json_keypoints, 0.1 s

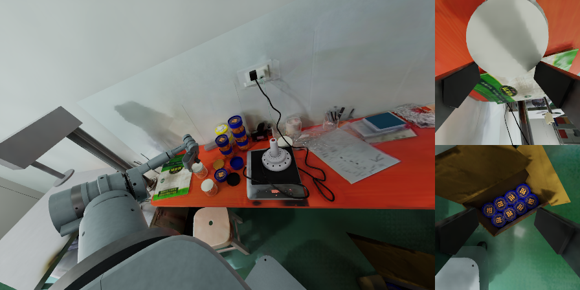R 486 -412 -144, 42 1 -91, -3 -100 -2, 88. L 341 792 101, -17 36 -92, -91 -42 0, 84. Base. Head 50 54. Camera 247 36 798, 31 69 -66, 67 -64 -36
{"right": {"points": [435.8, -412.5, -35.4, 487.5, -357.6, -143.3, 484.7, -465.5, -145.5]}, "left": {"points": [361.1, 748.7, 211.3, 293.4, 770.6, 101.6, 387.9, 813.8, 101.1]}, "base": [0.0, 0.0, 0.000], "head": [0.871, 0.942]}

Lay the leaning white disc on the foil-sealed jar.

{"right": {"points": [435.9, -412.6, -35.4, 487.3, -358.2, -143.3, 484.6, -465.1, -145.5]}, "left": {"points": [360.7, 748.3, 209.6, 291.3, 769.3, 99.8, 389.5, 814.2, 99.4]}}
